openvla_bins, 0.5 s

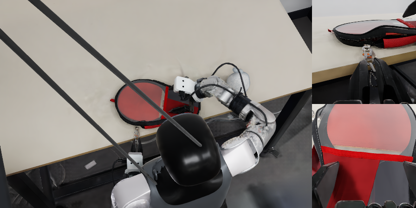R 54 -11 1302, -78 24 58, 4 -90 43, 78. L -60 122 1271, 2 -88 48, 100 3 0, 8. Camera 1187, 0 -46 -89

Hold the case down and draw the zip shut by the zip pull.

128 128 128 128 128 128 242 121 118 119 58 133 143 0
